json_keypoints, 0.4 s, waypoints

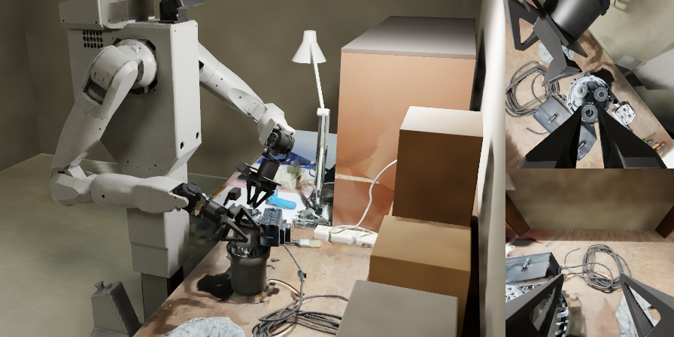R 439 -253 264, 92 -1 -39, -1 -100 1, 89. L 402 -119 299, -30 -40 -87, -81 59 0, 25. Camera 950 -1664 1012, -31 89 -34, 94 33 0
{"right": {"points": [329.0, -251.4, 311.3, 439.7, -198.0, 263.5, 438.9, -307.1, 264.5]}, "left": {"points": [438.0, -70.8, 402.7, 384.3, -105.8, 298.9, 420.2, -132.1, 298.7]}}

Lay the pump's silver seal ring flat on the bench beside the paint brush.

{"left": {"points": [463.4, 18.5, 411.7, 422.7, -29.9, 307.8, 459.4, -44.4, 307.7]}}
